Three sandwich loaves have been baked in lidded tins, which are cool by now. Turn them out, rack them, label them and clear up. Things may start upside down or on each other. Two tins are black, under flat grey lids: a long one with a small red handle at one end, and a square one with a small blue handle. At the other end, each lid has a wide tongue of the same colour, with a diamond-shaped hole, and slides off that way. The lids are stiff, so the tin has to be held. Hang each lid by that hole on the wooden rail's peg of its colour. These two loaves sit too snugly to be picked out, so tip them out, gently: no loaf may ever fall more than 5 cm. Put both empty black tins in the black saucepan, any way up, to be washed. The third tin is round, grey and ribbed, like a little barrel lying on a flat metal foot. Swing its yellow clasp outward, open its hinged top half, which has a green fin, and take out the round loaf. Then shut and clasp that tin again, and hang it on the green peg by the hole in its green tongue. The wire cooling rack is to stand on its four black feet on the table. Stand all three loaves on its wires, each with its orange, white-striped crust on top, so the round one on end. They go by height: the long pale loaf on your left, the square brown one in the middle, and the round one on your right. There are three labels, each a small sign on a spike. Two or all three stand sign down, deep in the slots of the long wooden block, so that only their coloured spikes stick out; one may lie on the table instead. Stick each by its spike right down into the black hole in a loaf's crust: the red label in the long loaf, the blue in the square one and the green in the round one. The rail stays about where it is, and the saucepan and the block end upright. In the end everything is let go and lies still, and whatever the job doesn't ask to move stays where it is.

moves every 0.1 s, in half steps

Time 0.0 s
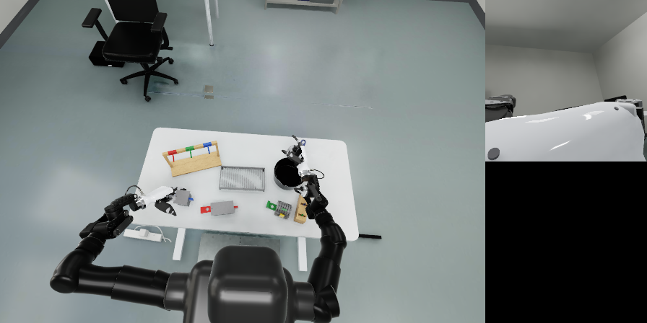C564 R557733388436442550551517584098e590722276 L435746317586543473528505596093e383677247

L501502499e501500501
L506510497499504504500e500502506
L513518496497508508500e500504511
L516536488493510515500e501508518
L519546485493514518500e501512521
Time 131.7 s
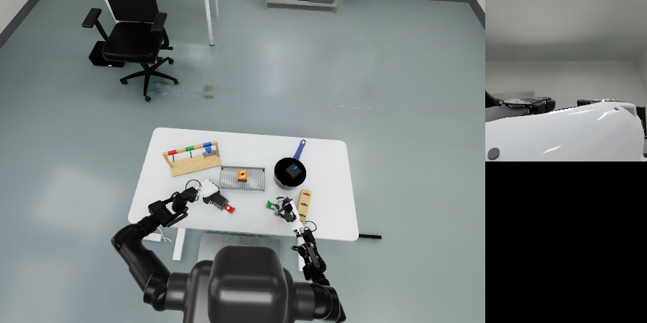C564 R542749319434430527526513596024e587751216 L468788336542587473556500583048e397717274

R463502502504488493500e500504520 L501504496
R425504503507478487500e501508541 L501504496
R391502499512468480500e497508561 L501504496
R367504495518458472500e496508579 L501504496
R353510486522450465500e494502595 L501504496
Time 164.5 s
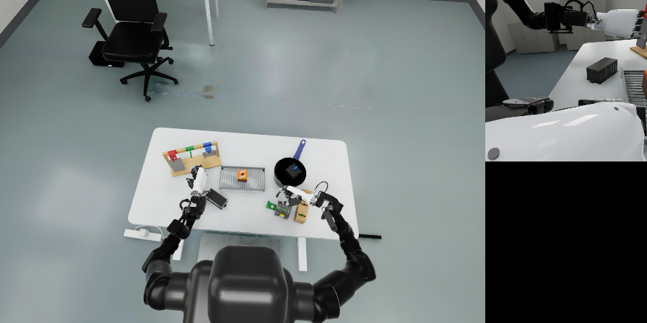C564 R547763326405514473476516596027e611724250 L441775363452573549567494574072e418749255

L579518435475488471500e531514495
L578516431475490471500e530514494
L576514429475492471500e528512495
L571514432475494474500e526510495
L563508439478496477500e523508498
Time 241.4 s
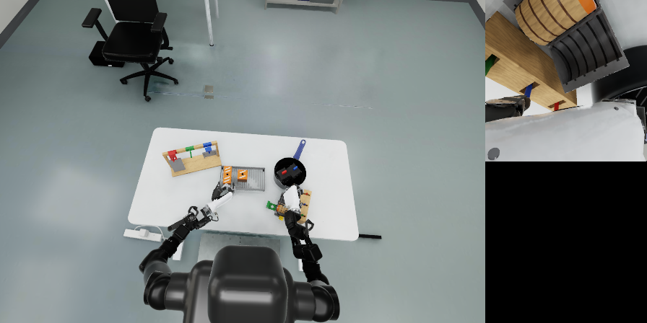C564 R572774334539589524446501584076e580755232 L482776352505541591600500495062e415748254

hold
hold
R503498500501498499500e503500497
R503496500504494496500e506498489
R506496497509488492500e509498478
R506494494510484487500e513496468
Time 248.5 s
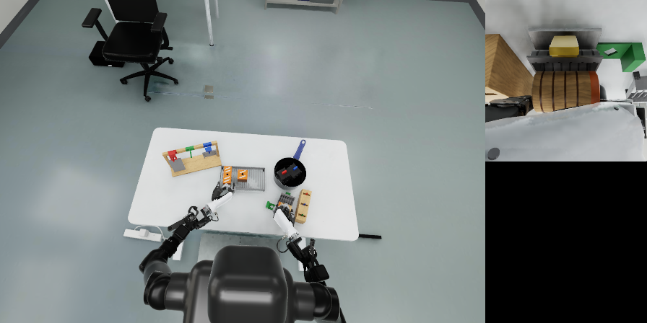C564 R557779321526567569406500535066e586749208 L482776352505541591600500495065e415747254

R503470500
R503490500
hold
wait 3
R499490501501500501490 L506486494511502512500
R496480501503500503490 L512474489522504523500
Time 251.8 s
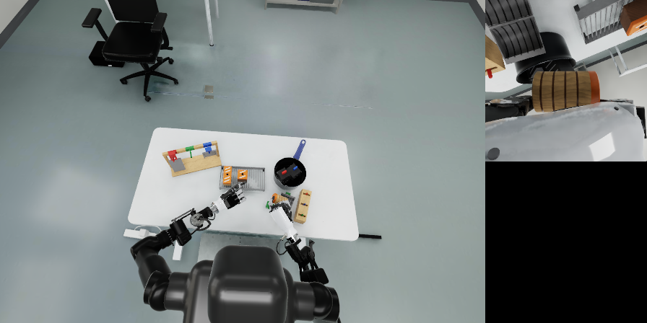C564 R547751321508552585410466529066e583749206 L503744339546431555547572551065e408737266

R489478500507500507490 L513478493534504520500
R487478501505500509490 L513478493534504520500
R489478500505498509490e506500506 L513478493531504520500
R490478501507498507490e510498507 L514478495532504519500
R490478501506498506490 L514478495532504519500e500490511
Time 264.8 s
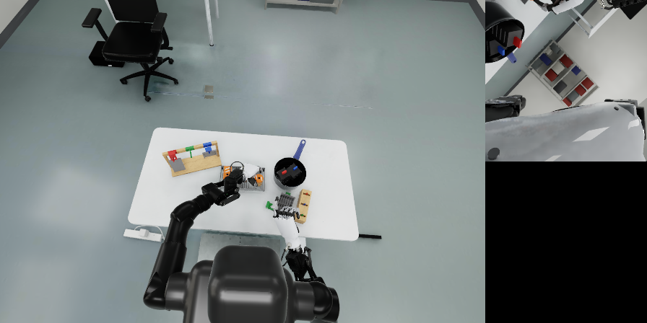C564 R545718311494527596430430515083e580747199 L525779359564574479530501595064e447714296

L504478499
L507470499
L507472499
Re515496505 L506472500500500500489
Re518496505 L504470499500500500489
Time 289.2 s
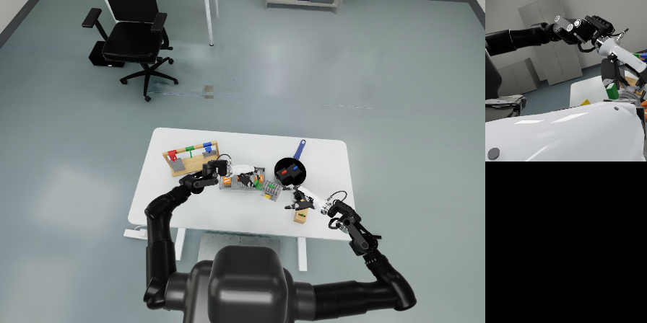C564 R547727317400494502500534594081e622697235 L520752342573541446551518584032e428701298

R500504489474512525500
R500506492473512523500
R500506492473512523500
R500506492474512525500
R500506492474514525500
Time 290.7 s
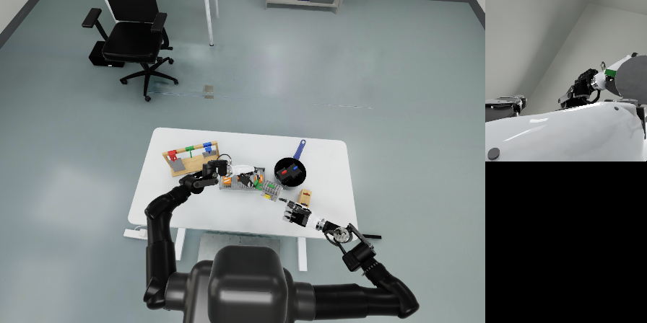C564 R546728313433451555479585549081e622698230 L520752342573541446551518584032e428701298

R496510493471510525500
R496510493473508526500
R495512491473508526500
R496510493473510526500
R495510491473508526500
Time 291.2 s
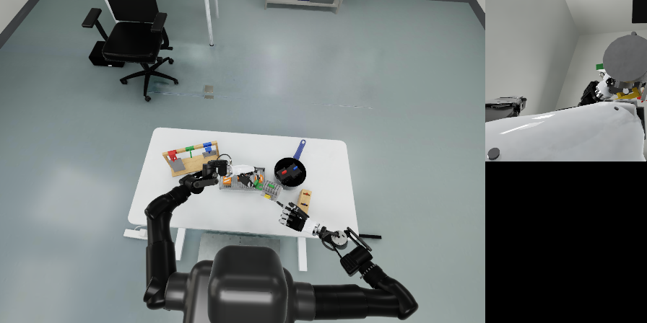C564 R545730312450452573461587530081e622699229 L520752342573541446551518584032e428701298

R496512493473508526500
R493512493473508526500
R493510493473508526500
R493510493471508528500e500504500
R493512493473506526500
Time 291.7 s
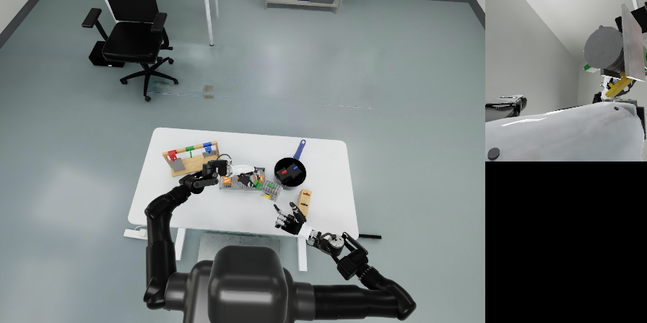C564 R544732311468462587442580513081e622702228 L520752342573541446551518584032e428701298

R493508493475506526500
R493508493474506528500
R492510491473506529500
R493510493473506529500
R493512493475506529500
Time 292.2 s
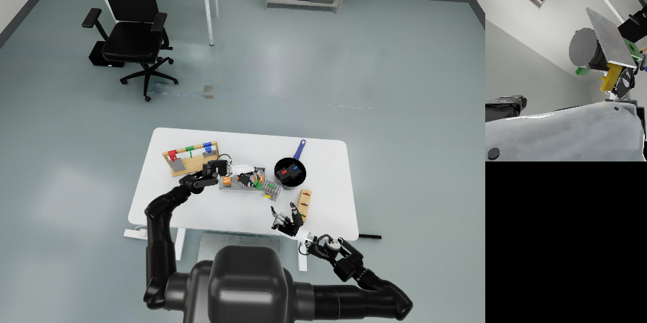C564 R543733310482477596423564501081e622705227 L520752342573541446551518584032e428701298

R492512494475506529500
R492512494474506531500
R492510494475506529500
R492512494475506529500
R490512493475506529500
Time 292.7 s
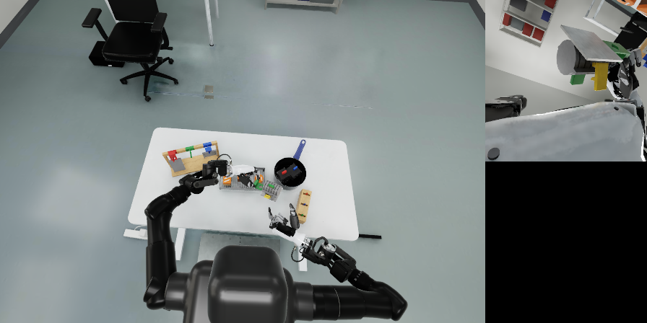C564 R542735310492493599410543495081e621710226 L520752342573541446551518584032e428701298

R492512494475506532500
R492512494475506532500
R492514497477506531500
R490514496477506531500
R490514496477506531500e485538478
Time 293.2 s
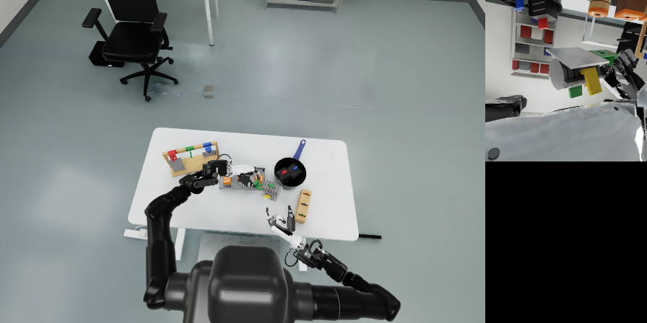C564 R541739310497516599401512495081e618717224 L520752342573541446551518584032e428701298

R490514496477504531500e482540476
R493516498477506533500
R492518500477506533500
R490518501478506532500
R490516501481506529500
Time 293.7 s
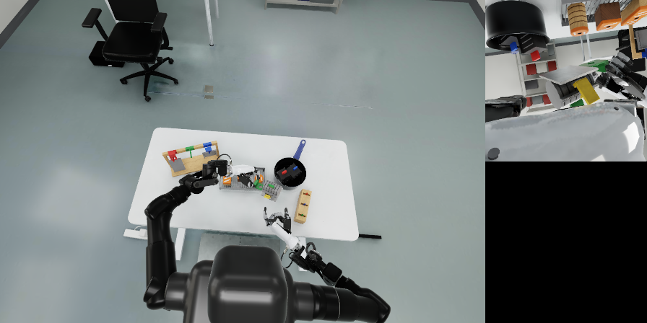C564 R539742310495534594402482501081e614725220 L520752342573541446551518584032e428701298

R493512498487504518500e478532477
R496510501488502514500e475530474
R497510506488502517500
R496512507490502515500
R496512510490504515500
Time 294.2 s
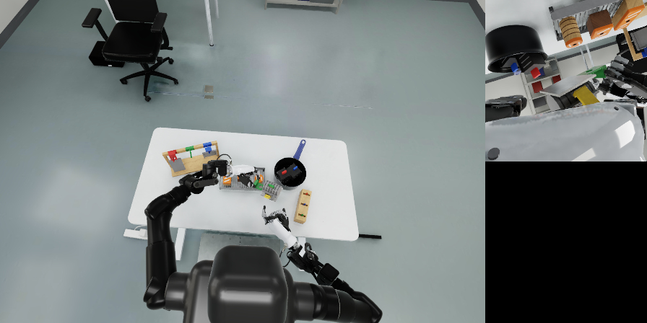C564 R538745311492542590405469506081e610732217 L520752342573541446551518584032e428701298

R496508504493502510500e476526481
R496504499e482518481
hold
hold
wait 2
R503500511
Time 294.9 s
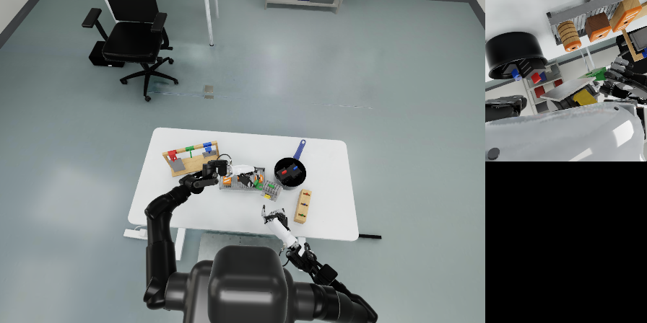C564 R538746312491544589406466508081e607735215 L520752342573541446551518584032e428701298

R505500523
R506500530
R505500528503500500500e480524505
R505496523e480522500
R505494517
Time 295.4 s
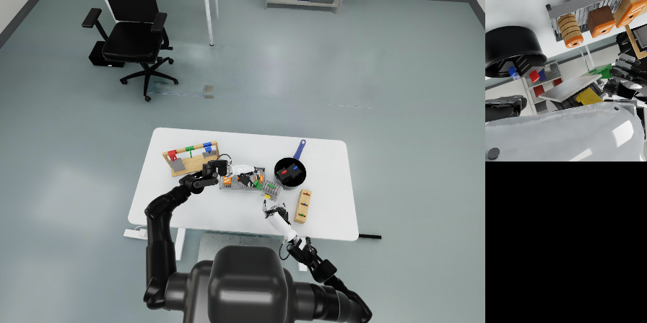C564 R539746318491544590406466507081e604738217 L520752342573541446551518584032e428701298

R504490513
R504488513
R505486511
R505486511e490510498
R504488513e486514497
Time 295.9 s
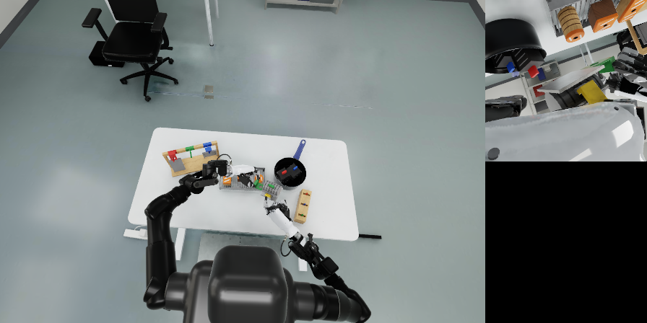C564 R540743321491544590406466507081e604739219 L520752342573541446551518584032e428701298

R504490513
R507492513
R508492514
R501494501
R495492486e486510480
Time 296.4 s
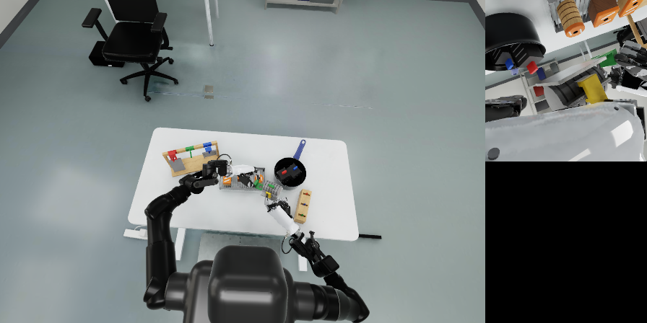C564 R541741323491543590406466507081e603739219 L520752342573541446551518584032e428701298

R493494479e484510471
R495498480
R496500484
R497498486
R497498486
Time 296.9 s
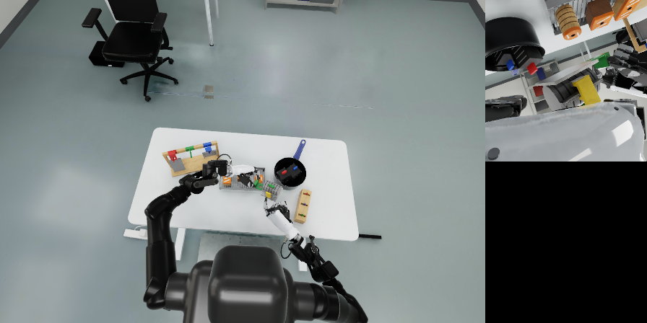C564 R539741318491543590406466507081e601740214 L520752342573541446551518584032e428701298

R499498484
R497498486e489504480
R499498493e489506486
hold
hold
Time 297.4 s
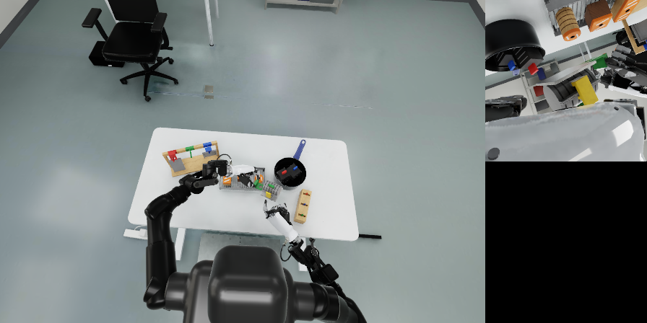C564 R539740316491544590406466507081e600741211 L520752342573541446551518584032e428701298

hold
R504502513
R507504527
R508504534
R505502531
R505500520
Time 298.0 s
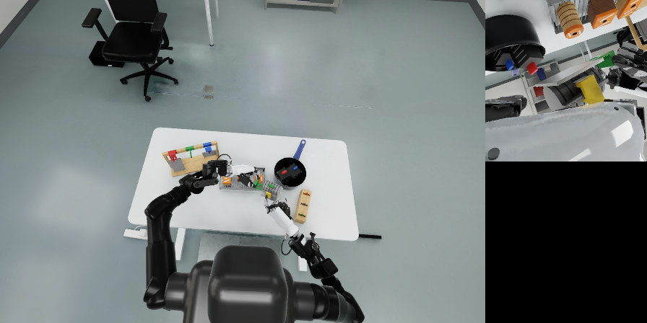C564 R540741322491544590406466507081e600742216 L520752342573541446551518584032e428701298

R505500511
R505502509e491508503
R505502509e491508503
R505502509
R505502509
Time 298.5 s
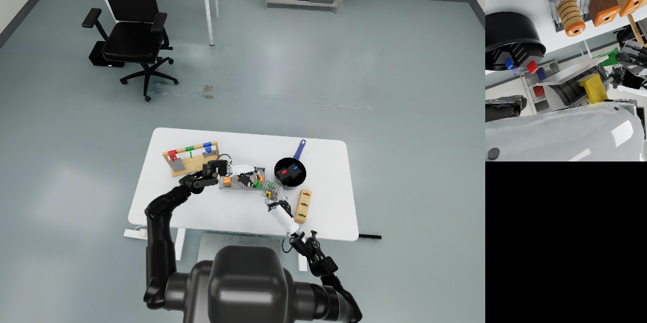C564 R541741324491543590406466507081e599743217 L520752342573541446551518584032e428701298

R499498496
R493496487
R493498487
R495502486
R496502484
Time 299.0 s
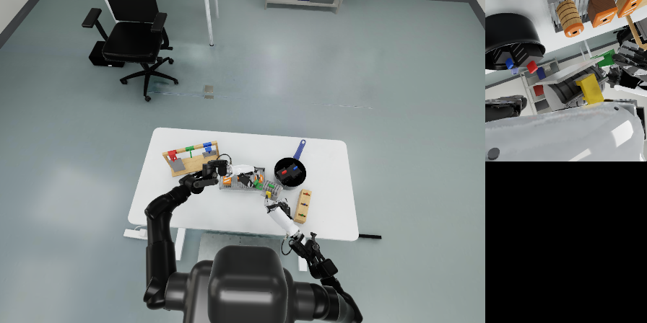C564 R540741321491543590406466507081e598743215 L520752342573541446551518584032e428701298

R496500484
R497500486
R497500486
R496500487
R499500493
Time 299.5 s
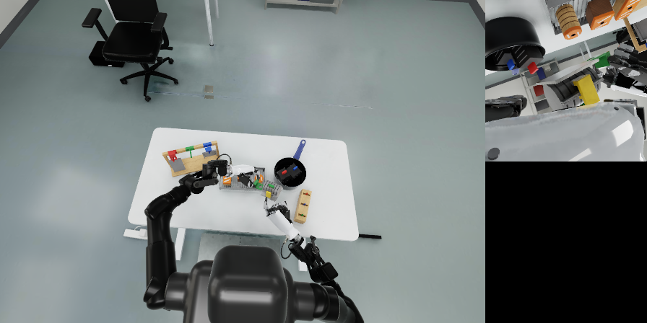C564 R540741318491543590406466507081e599742212 L520752342573541446551518584032e428701298

hold
hold
hold
R512492489499502499500e509488486
R530478468496504496500e523464464
R530474462495504491500e528454460
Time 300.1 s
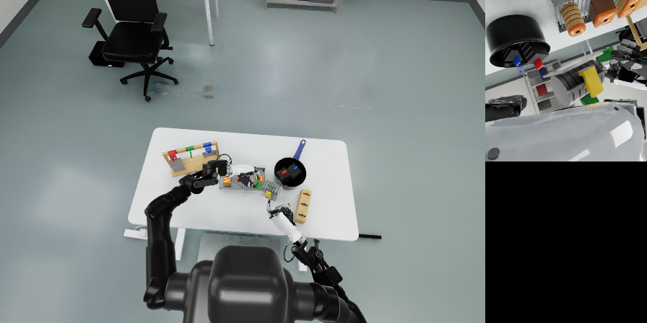C564 R543737314493545589406467510081e601739209 L520752342573541446551518584032e428701298

R515490478496500493500e517472478
R504500493
hold
hold
hold
L494502503501502504490e500496500
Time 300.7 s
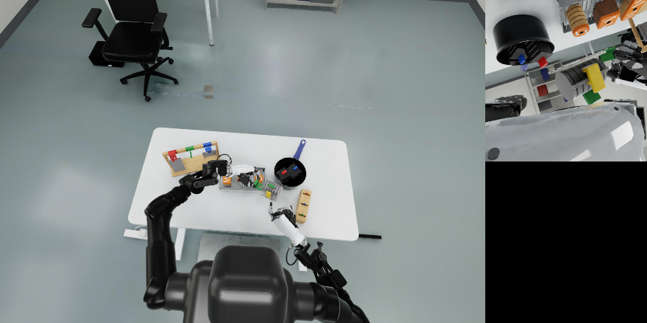C564 R544736312494546589405469510081e603736206 L520752342573542446552518584032e427700298

L474508508512504516490e494484500
L447516520528506529490e482466498
L417514535540508539490e470450495
L393504550551510548490e465436489
L373488558557510553490e458428482
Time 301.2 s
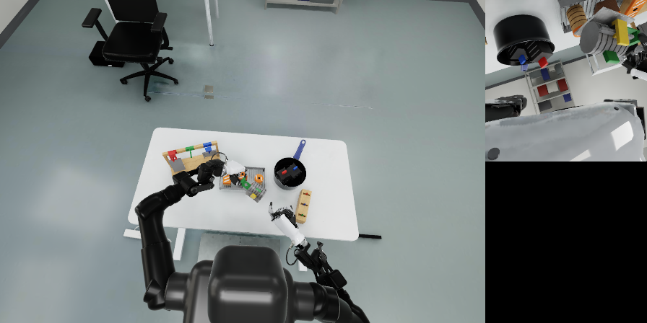C564 R544737313494546589405469510081e603736206 L500757348547578460554510583032e422690296

L362470561560512554490e454424475
L356452561561514552490e450422465
L360436554560514551490e450426457
L373424541557514545490e451432452
L393422525550516538490e453440448
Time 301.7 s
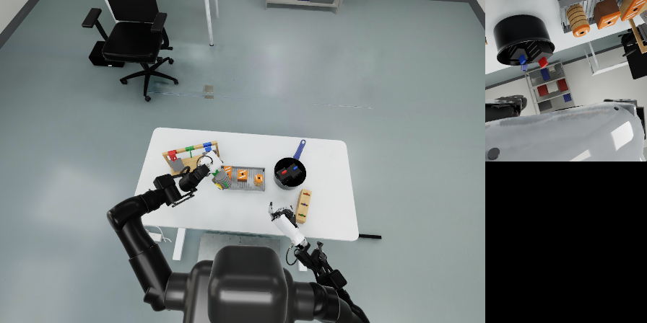C564 R544737313494546589405469510081e603736206 L465747360500600504566497575032e411673287

L413426514543516531490e457452447
L433434503536514523490e463462450
L453446495528512518490e468472456
L472456494522510512490e475482466
L483472497514506506490e485490478
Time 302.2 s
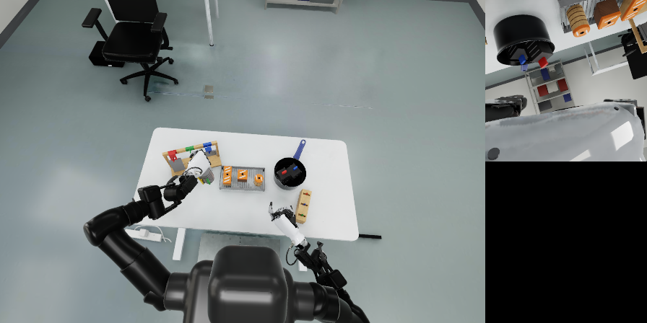C564 R544737313494546589405469510081e603736206 L452736359484594529575493565032e403665277

L492486500e493494490
L496492504
L499496504
L497498503
L497498503
L497498503
L497498503
L497498503
L497498503
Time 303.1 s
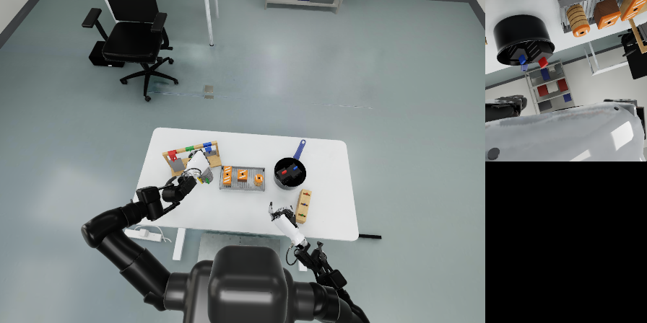C564 R544737313494546589405469510081e603736206 L452734359483593532576492565032e403665276

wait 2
L491506514504500501490e503502506
L474522539513506510490e511510517
L461546557518516522490e519520532
L458566554516524529490e525526537
L468570536512528527490e523528536
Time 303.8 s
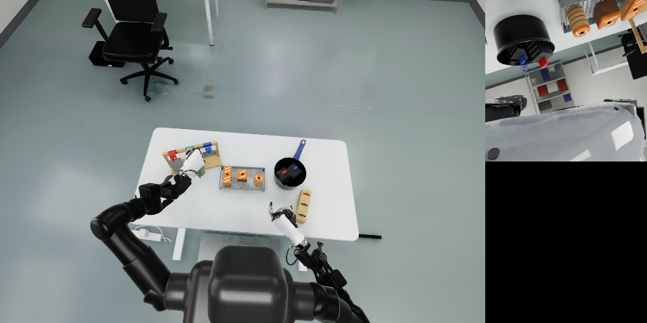C564 R544737313494546589405469510081e603736206 L443743370475585546585497552032e406668281

L484552518507522519490e518522524
L497524506501508507490e508510511
L503506503
hold
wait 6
L498500507
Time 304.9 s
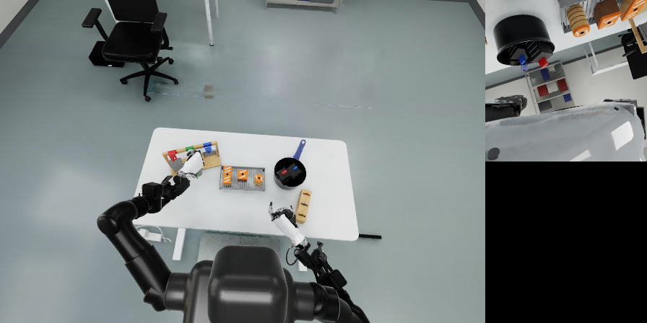C564 R544737313494546589405469510081e603736206 L442748372473583550588501547032e408670284

L494502514
L495506515
L495508515499500501490
L500506508
L500506508
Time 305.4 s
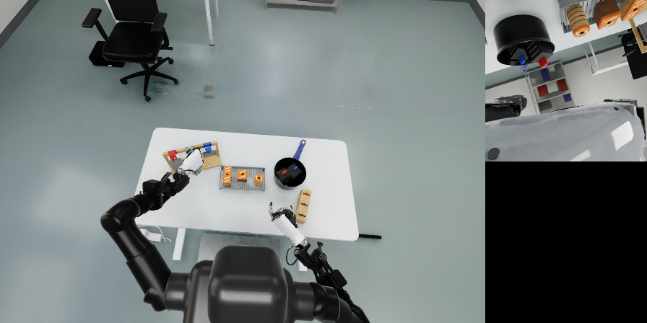C564 R544737313494546589405469510081e603736206 L440749375472582550588501547032e409672286

L498506510e514498509
L498506510e515498510
L503500511
L501502510
L498506507
